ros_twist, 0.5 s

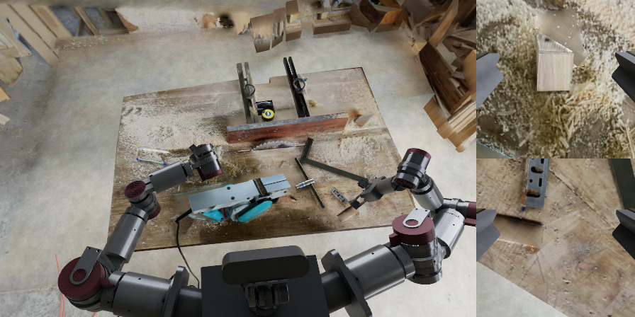R 308 -466 103, 27 -1 -96, 62 -77 18, 82. L 570 186 82, 44 17 -88, 58 -80 14, 82. Camera -88 44 1210, 49 -3 -87, -10 -99 -2

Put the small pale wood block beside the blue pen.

right_twist: {linear: {x: 0.000, y: 0.000, z: 0.000}, angular: {x: 0.00, y: 0.00, z: 0.00}}
right_gripper: {position: 0.082}
left_twist: {linear: {x: 0.016, y: 0.004, z: -0.048}, angular: {x: -0.01, y: 0.00, z: 0.05}}
left_gripper: {position: 0.067}
